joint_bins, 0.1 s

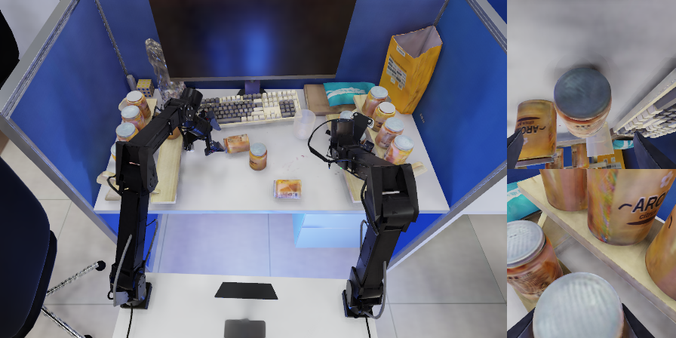R joints 5 106 67 4 34 24, 503 -348 125, 71 -50 -50, -58 -82 0, 63. L joints -12 134 119 -51 26 -119, 516 114 83, 23 -53 -81, 96 24 12, 88. Camera -181 -23 925, 56 2 -83, 4 -100 1

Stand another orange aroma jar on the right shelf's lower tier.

128 129 127 131 128 128 67 127 131 129 130 128 127 255
